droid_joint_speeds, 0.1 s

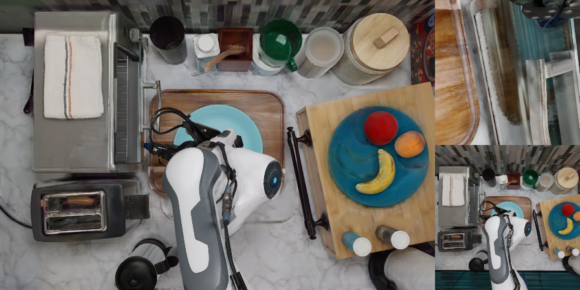R joints -10 5 18 -135 70 135 -32, 537 218 189, 20 72 -67, 17 65 74, 0. Camera 499 49 1082, 4 0 -100, -1 -100 0

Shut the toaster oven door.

[0.05, 0.01, 0.05, 0.02, 0.06, 0.07, 0.05, 1.00]
